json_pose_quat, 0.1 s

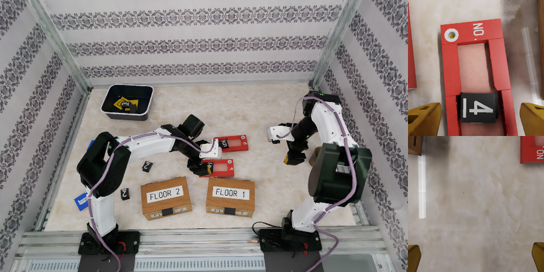R 279 -307 134, -1 32 -95, 100 6 0, 88. L 273 -39 51, -5 -56 -83, -100 10 -1, 62. Camera -167 -41 893, 56 2 -83, -1 -100 -3
{"right": {"position": [0.279, -0.307, 0.134], "rotation": [0.117, -0.677, -0.718, -0.113], "gripper": 0.088}, "left": {"position": [0.273, -0.039, 0.051], "rotation": [0.213, 0.641, -0.710, 0.199], "gripper": 0.062}}

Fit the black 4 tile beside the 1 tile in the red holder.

{"right": {"position": [0.278, -0.307, 0.134]}, "left": {"position": [0.274, -0.040, 0.033], "rotation": [0.202, 0.650, -0.710, 0.182]}}
